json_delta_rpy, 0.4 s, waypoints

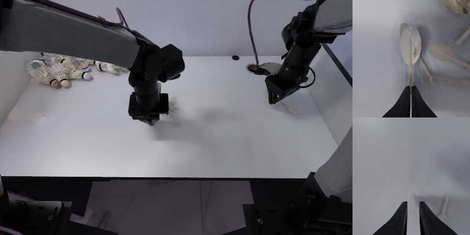R 339 -348 33, -5 1 -100, 51 -86 -4, 13. L 260 30 22, -2 2 -100, 6 -100 -2, 1. Camera -51 -51 495, 57 2 -82, 1 -100 -1

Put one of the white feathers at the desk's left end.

{"right": {"position": {"x": 6.6, "y": 4.9, "z": 16.0}, "rotation": {"roll": -0.3, "pitch": -2.3, "yaw": -0.5}}, "left": {"position": {"x": 3.0, "y": 6.7, "z": 22.2}, "rotation": {"roll": -0.9, "pitch": -0.8, "yaw": 0.5}, "grip": 0.00}}
